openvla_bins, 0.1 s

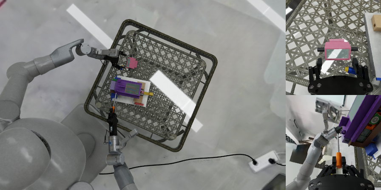R -164 85 1328, -8 -98 19, 31 16 94, 12. L -118 -204 1481, 80 16 57, -13 99 -9, 69. Camera 1491, 0 -10 -99

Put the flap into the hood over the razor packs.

128 128 128 128 128 128 0 130 129 130 128 130 129 255
